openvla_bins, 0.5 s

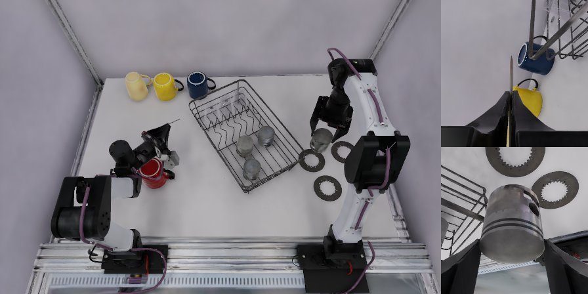R 327 -38 910, 3 51 86, 91 34 -23, 59. L -173 -64 944, 72 -61 33, 29 70 65, 2. Camera 954, -3 -51 -86

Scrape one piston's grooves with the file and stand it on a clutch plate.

128 128 128 129 128 127 54 128 128 128 128 128 128 0
